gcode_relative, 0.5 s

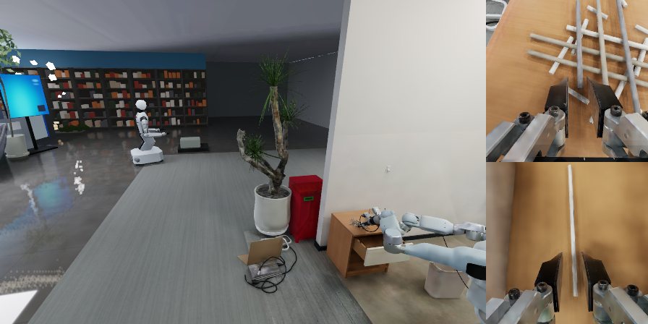R 599 104 268, 2 57 -82, 100 -5 -1, 18. L 754 222 388, 69 12 -71, 18 -98 0, 17. Camera -629 1500 1481, 93 -20 -32, -22 -98 0

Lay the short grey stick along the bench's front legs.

T1 G91 G1 X-7.9 Y-20.9 Z70.0 A1.3 B-4.1 C2.8 S18.3
T2 G91 G1 X0.3 Y-0.1 Z2.4 A0.2 B0.0 C-0.1 S0.0
